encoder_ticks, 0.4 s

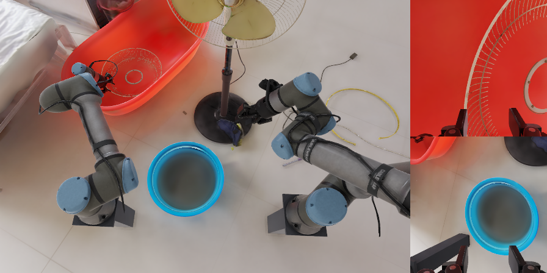R joints -46 -75 -137 -33 113 52, 321 -150 644, 3 53 -85, -4 -85 -53, 48. L joints -60 -179 -51 -33 70 -31, 818 634 101, 30 -22 -93, 81 -46 37, 48. Camera -158 -13 1544, 41 1 -91, 4 -100 1
1528,1191,491,1669,3331,2637,48,1367,14,1472,1670,2843,1695,48

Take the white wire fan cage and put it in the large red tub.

1528,1191,491,1669,3331,2637,48,1380,91,1385,1676,2842,1709,48
